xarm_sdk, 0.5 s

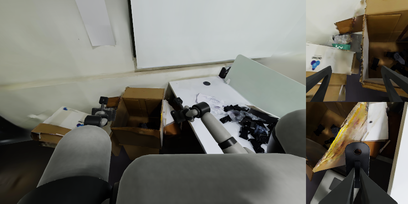R 499 -87 120, 48 26 -84, 43 -90 -3, 9. L 519 379 149, 75 12 -65, 0 -98 -19, 89. Base. Camera 60 65 702, 71 1 -71, 0 -100 -2
right.set_servo_cartesian([499.4, -86.7, 120.4, -177.7, -32.7, 24.2])
right.set_gripper_position(86)
left.set_servo_cartesian([518.9, 378.6, 149.4, -163.7, -47.6, -12.3])
left.set_gripper_position(843)
base.move(0.0, 0.0, 0.0)

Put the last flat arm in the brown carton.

right.set_servo_cartesian([525.3, -16.8, 120.1, -177.5, -36.2, 28.8])
right.set_gripper_position(0)
left.set_servo_cartesian([519.1, 378.6, 149.2, -163.6, -47.6, -12.4])
